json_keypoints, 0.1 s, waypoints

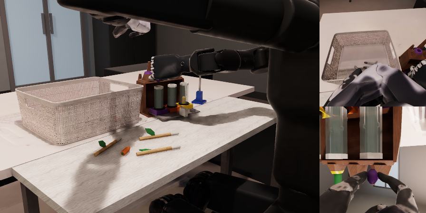R 550 -20 137, 80 -42 -42, 47 88 0, 14, tips 7 98 169, 8 137 178, -12 101 122, -23 102 122, -37 101 124. L 469 190 305, 80 -6 -59, -8 -100 0, 38, tips 29 104 164, 31 166 168, 30 111 106, 50 114 101, 65 118 97. Camera -250 746 357, 69 -67 -28, -70 -72 0
{"right": {"points": [453.3, 30.8, 187.4, 541.7, -35.3, 137.3, 557.7, -5.0, 137.5], "thumb": [6.8, 97.6, 169.1], "index": [8.5, 137.4, 177.9], "middle": [-12.3, 101.4, 122.1], "ring": [-23.1, 101.9, 121.5], "little": [-37.0, 101.4, 123.6]}, "left": {"points": [372.7, 197.8, 375.9, 466.6, 161.0, 304.7, 471.2, 219.1, 304.6], "thumb": [29.2, 104.2, 163.6], "index": [30.8, 165.5, 168.2], "middle": [30.1, 111.2, 106.3], "ring": [49.6, 113.9, 101.0], "little": [65.3, 117.6, 96.8]}}

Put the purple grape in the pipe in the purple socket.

{"right": {"points": [452.8, 31.2, 180.0, 541.1, -33.8, 128.7, 556.2, -5.1, 128.5], "thumb": [6.8, 97.5, 169.1], "index": [8.5, 137.5, 178.0]}, "left": {"points": [372.3, 197.4, 376.6, 466.1, 160.3, 305.4, 470.7, 218.3, 305.1], "thumb": [29.1, 104.9, 163.5], "index": [30.8, 164.9, 168.2]}}
